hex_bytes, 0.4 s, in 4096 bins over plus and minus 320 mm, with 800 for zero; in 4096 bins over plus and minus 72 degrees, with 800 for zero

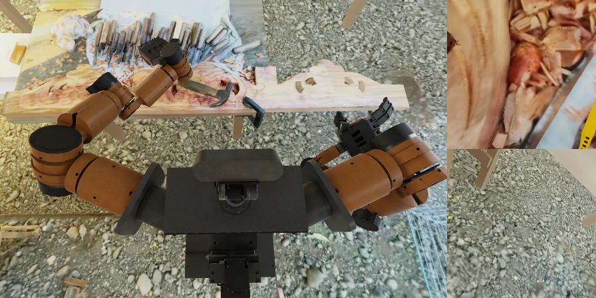R 575 1003 494, 0 61 79, -100 0 1, 150, tips -94 -46 167, -184 -207 116, -160 -231 111, -37 -91 43, -19 -109 35. L -294 1058 830, 21 98 -2, -95 21 23, 1, tips -97 85 137, -83 94 134, -42 79 109, -37 90 43, -18 109 36. Camera 1037, -1 95 32, 100 1 0

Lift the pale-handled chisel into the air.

80080080080080080000080080080080080080080080080080080080080080080081C7DD7507F67FB7F7FFF7EF8127E87F28097EA7F97EB7B6800800800800800800
